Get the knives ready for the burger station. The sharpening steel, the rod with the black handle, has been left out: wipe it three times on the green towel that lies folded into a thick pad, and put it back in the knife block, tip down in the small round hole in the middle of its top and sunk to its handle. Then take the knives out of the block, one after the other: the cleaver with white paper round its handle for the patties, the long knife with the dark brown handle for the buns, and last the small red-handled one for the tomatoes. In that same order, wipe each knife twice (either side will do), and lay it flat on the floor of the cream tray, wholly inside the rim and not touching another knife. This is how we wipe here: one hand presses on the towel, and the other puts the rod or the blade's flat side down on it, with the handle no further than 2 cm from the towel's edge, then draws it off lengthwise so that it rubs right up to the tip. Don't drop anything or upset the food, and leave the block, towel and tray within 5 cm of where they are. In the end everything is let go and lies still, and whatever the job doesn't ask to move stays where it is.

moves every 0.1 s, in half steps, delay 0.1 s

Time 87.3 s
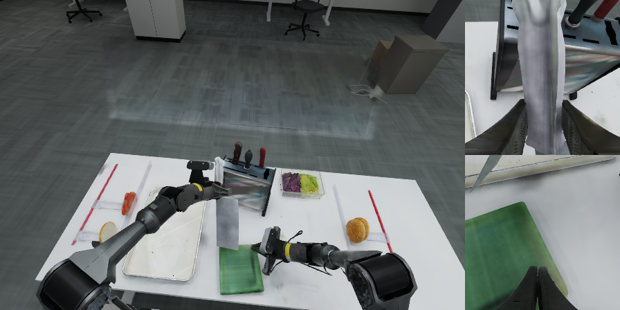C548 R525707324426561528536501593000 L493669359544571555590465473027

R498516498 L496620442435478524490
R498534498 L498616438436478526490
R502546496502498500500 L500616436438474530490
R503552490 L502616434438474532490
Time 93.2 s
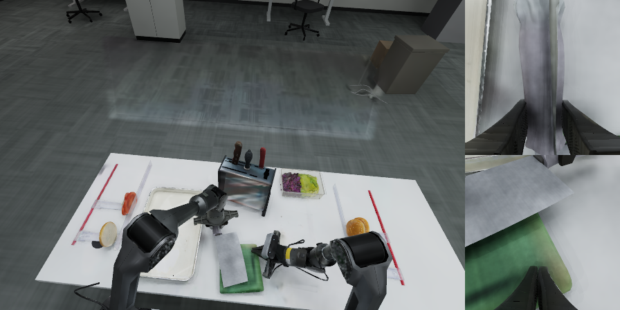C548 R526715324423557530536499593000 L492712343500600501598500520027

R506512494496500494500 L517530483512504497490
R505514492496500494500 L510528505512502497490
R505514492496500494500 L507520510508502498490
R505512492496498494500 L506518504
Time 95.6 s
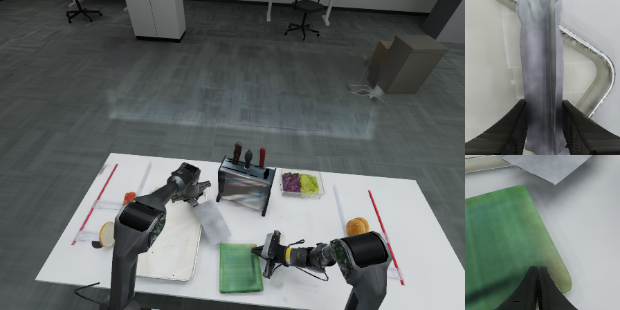C548 R526715324423557530536499593000 L464709374495599511587499549027

R505512492496498494500 L499492512
R505514492496498494500 L499492514
R505514492496500494500 L499492514
R505512492498500494500 L499492514
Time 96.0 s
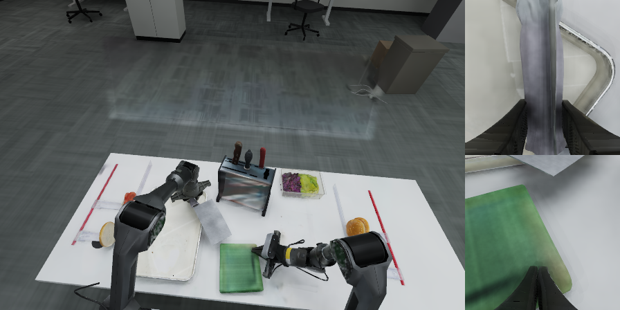C548 R526715324423557530536499593000 L464709374496599510587499549027

R505512492496500494500 L499492512
R505514492496498494500 L499496508
R505514492496498494500 L500498504
R505514492496498494500
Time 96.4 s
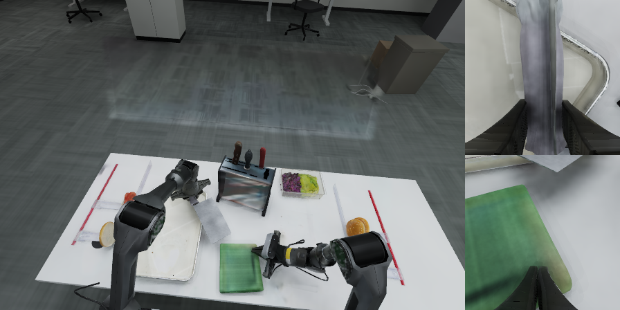C548 R526715324423557530536499593000 L464709375496599511588498548027

R505512492496500494500
R505512492496500494500
R505514492496500494500
R505514492496498494500 L491488491502510502490
R505512492496498494500 L485476481504520502490
R505512492496498494500 L470480464502538502490
R505514492496500494500 L457486453502552502490
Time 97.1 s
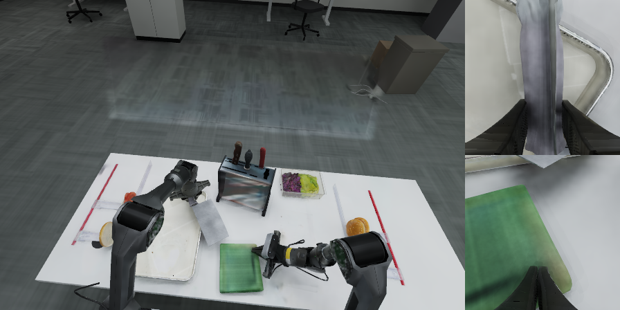C548 R526715324423557530536499593000 L462707372496599512592499540027

R505512492496500494500 L446494443498562502490
R505512492496500494500 L440498438494566502490
R505514492496498494500 L453518451498560504490
R505514492496498494500 L468536462504552504490
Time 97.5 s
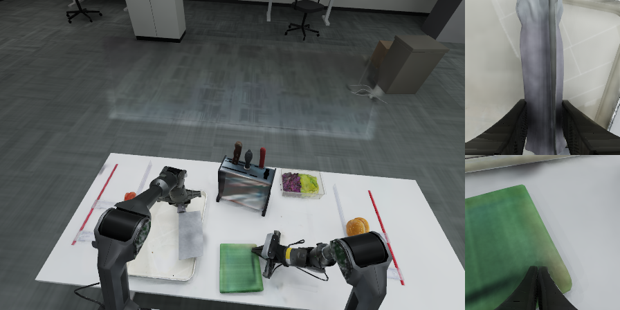C548 R526715324423557530536499593000 L453707364499600510600500506027

R505512492496498494500 L489560481510536501490
R505512492496500494500 L501572492512522499490
R505512492496500494500 L506564498510510497490
R505512492496500494500 L506558498504504500490
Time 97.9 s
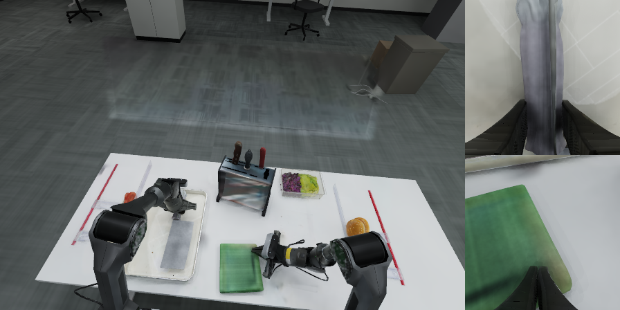C548 R526715324423557530536499593000 L452715362501599515600500491027

R505514492496498494500 L503538492
R505514492496498494500 L503522490
R505512492496498494500 L503512488498502500515
R505512492496500494500 L503510488498502500515
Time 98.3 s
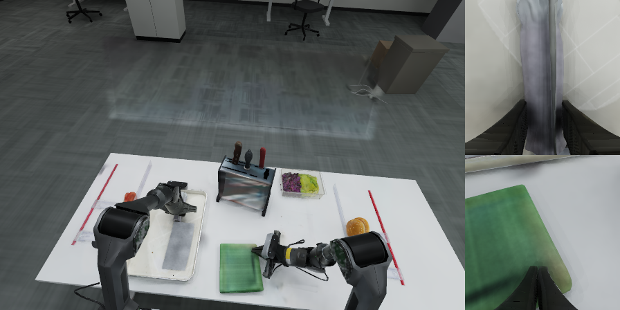C548 R526715324423557530536499593000 L452720363501599517600500491027

R505512492496500494500 L503510488498502500512
R505514492496498494500 L501510488
R505512492496498494500 L501508490
R505512492496500494500 L502506494
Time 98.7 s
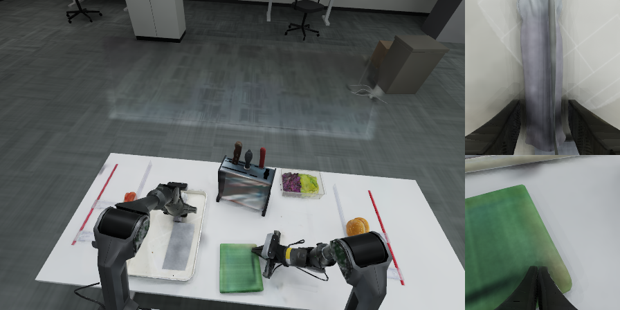C548 R526715324423557530536499593000 L452720362501599516600500490040

R505514492496500494500 L502502496
R505512492496500494500
R505512492496498494500
R505514492496498494500
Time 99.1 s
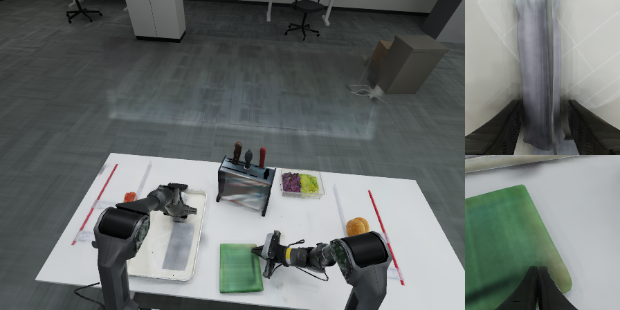C548 R526715324423557530536499593000 L452721361502599516599500490040

R505514492496498494500
R505512492496500494500
R505512492496500494500
R505512492496500494500
R505512492496498494500
R505514492496498494500 L500474500
R505512492496498494500 L500450500
R505512492496500494500 L514420505512504495500
R505512492496500494500 L531400512523508491500
R505512492496498494500 L554398527541514483505
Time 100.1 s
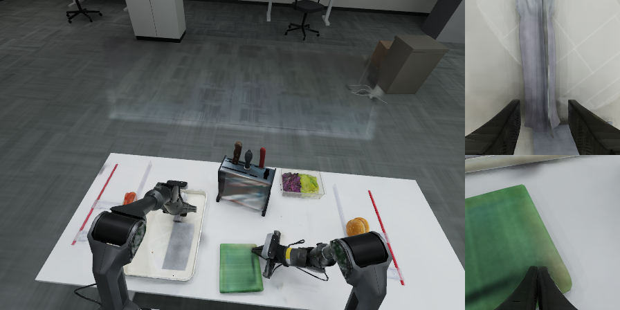C548 R526715324423557530536499593000 L454711362504597522599499488040

R505514492496498494500 L570408532553518481505
R505514492496500494500 L580418533563518478506
R505512492496500494500 L584418535567518478500
R505512492496500494500 L586412535571516479500
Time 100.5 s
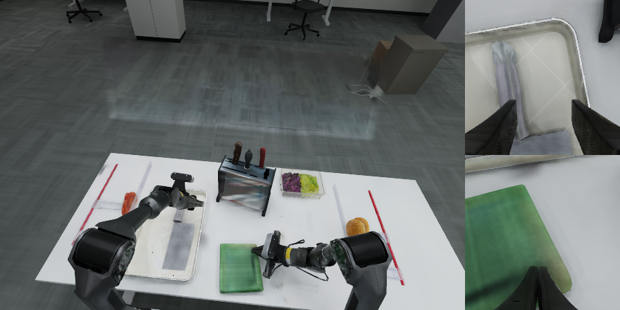C548 R526715324423557530536499593000 L466697366519585550597493476047

R505514492496498494500 L588406535571514481500
R505514492496498494500 L590400528573512483506
R505512492496498494500 L590394524573508485506
R505512492496500494500 L585392521575504489505
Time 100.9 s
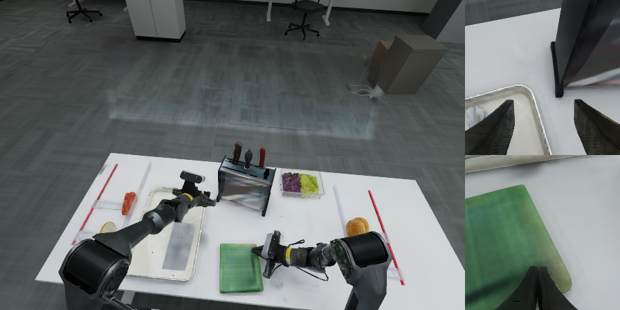C548 R526715324423557530536499593000 L480684370530561573594494466051

R505512492496500494500 L583390517576498491500
R505512492496498494500 L585396519576496493500
R505512492496498494500 L588408523574494495500
R505512492496500494500 L574432525558492496500
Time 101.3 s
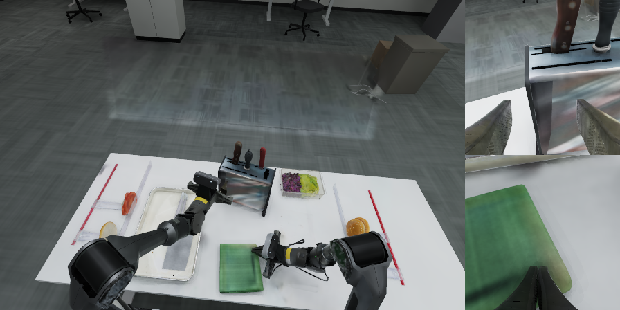C548 R526715324423557530536499593000 L495668372534525591593504464054

R505512492496500494500 L562444526548494497500
R505514492496498494500 L537466520528496498500
R505514492496498494500 L519482513514496499500
R505512492496500494500 L508492507506498498500
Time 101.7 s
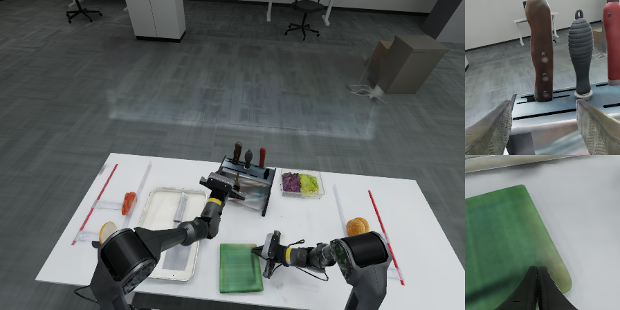C548 R526715324423557530536499593000 L503660375532503595594512468054

R505512492496500494500 L506496508
R505514492496500494500 L504498508
R505512492496498494500 L506498506
R505512492496498494500 L504498506
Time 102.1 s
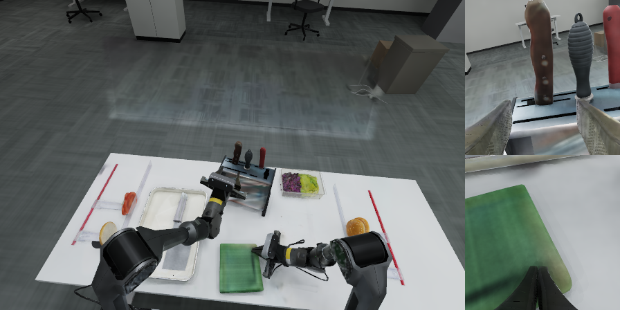C548 R526715324423557530536499593000 L504660376531501595594512469054

R505514492496498494500 L504498504
R505512492498500494500
R505512492496500494500
R505512492496498494500
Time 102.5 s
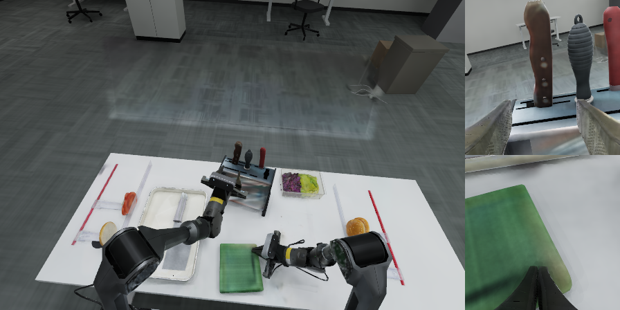C548 R526715324423557530536499593000 L504660376531501595594512470054

R505514492496498494500
R505512492496500494500
R505512492496500494500 L507500522500500500490
R505512492496500494500 L515500543500500500490
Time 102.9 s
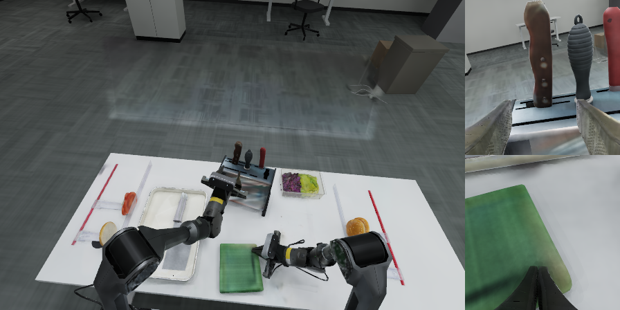C548 R526715324423557530536499593000 L505659377531501595594512469053

R505512492496498494500 L522502565500502500489
R505514492496498494500 L523506577498500500493
R505512492496498494500 L519508571496500500495
R505512492496500494500 L516508561
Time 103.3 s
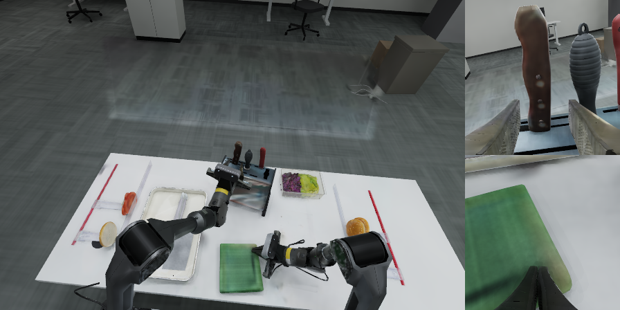C548 R526715324423557530536499593000 L509659388531499595595511469039

R505512492496500494500 L506508538496500502495
R505514492496498494500 L501508518
R505514492496498494500 L498508506
R505512492496500494500 L498508502
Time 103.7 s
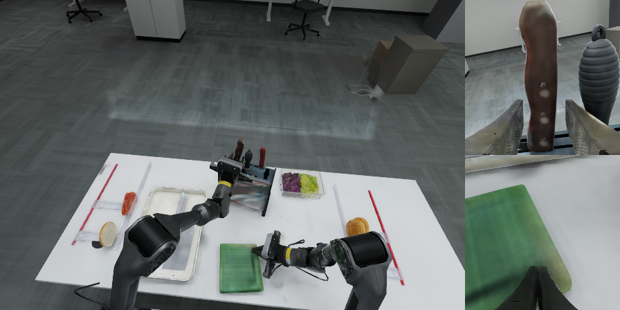C548 R526715324423557530536499593000 L510659392531499595595510470035

R505512492496500494500 L498508502
R505512492496500494500 L498508502
R505512492496498494500 L498506502498502504466
R505512492496498494500 L498504502498500502466
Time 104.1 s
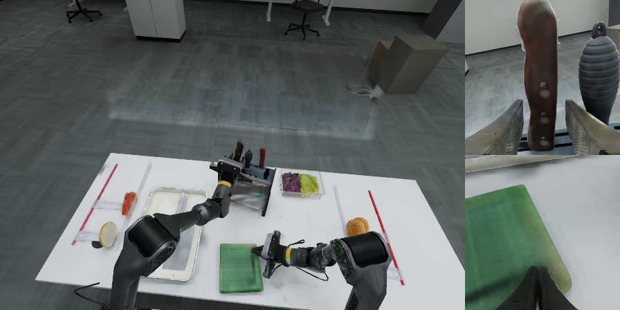C548 R526715324423557530536499593000 L510660392531500595595510469027

R505512492496498494500 L500502502498500502474
R505514492496500494500 L498502500498500502474
R505512492498500494500 L498502500498500500474
R505512492496498494500
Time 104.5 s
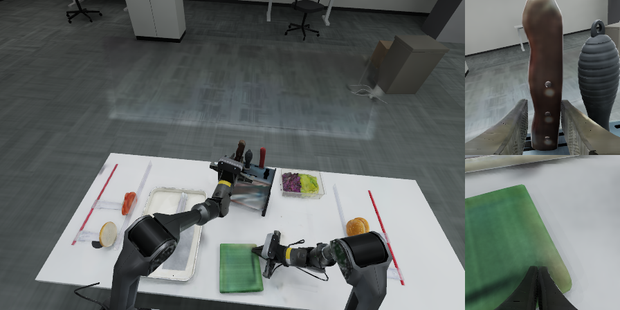C548 R526715324423557530536499593000 L511660392531500595594511469027

R503514492496498494500
R503514492496498494500
R505512492496498494500
R505512492496500494500
R505512492496500494500
R505512492496498494500
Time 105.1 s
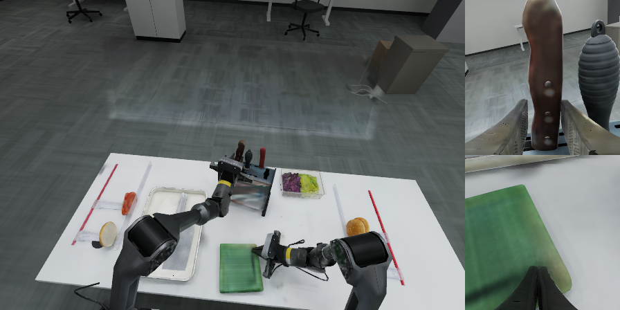C548 R526715324423557530536499593000 L511660392532500595594511469027

R503514492496498494500
R505512492496500494500
R505512492496500494500
R505512492496500494500
R503512492496498494500
R505514492496498494500
R505514492496498494500 L498486500
R505512492496500494500 L498468500
R505512492496500494500 L496440500
R505512492496500494500 L496410500
R505512492496498494500 L494380498506498498490
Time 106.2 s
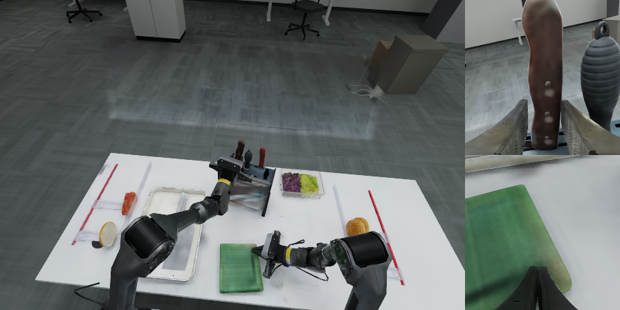C548 R526715324423557530536499593000 L510659392532508594594512467027

R503512492496498494500 L492348499512498495490
R505512492496498494500 L490318499517496491490
R505512492496498494500 L488302499521496491490
R505512492498500494500 L484322499520494493490
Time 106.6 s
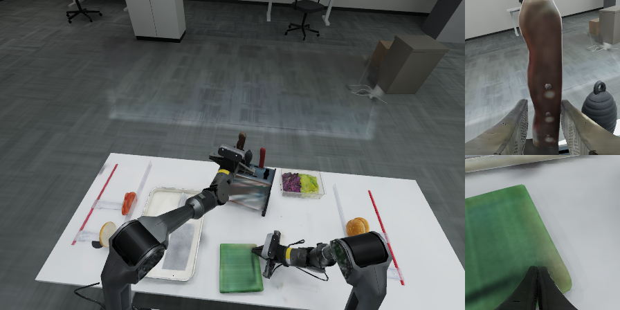C548 R526715324423557530536499593000 L511642392533508594593511466027

R505512492498500494500 L482354499514494495490
R505512492496498494500 L484378499510496495490
R503514492496498494500 L486386497508496498490
R503514492496498494500 L485388491510496497490
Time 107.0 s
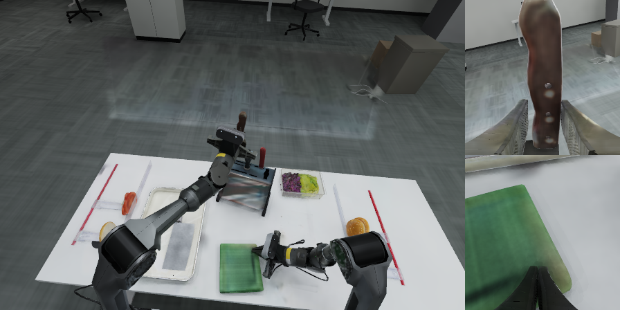C548 R526715324423557530536499593000 L510628393532506594594511467027

R505512492496500494500 L483388487512496497490
R505512492496500494500 L481390477514496495490
R505512492496500494500 L480392469518498493490
R505514492496498494500 L482416473514498493490
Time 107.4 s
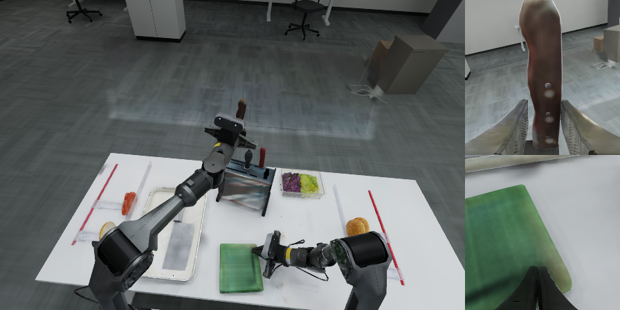C548 R526715324423557530536499593000 L508614392532502595594512468027

R503514492496498494500 L487440481512498495490
R505512492496498494500 L491458489508498498490
R505512492496500494500 L493464490508496498490
R505512492496500494500 L493464490508496498490
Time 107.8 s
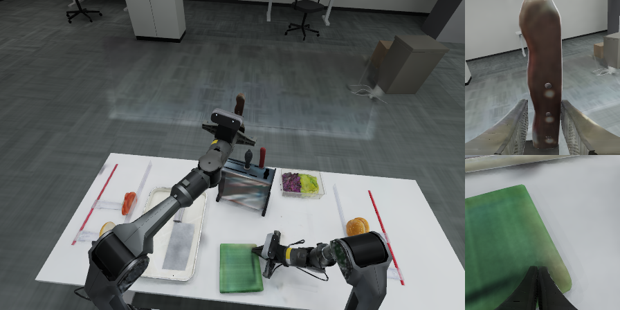C548 R526715324423557530536499593000 L507611391532500595594511469027

R505512492496500494500 L493464490508498496490
R503514492496498494500 L494470492506498498490
R503514492496498494500 L496478494
R505512492496498494500 L498488496
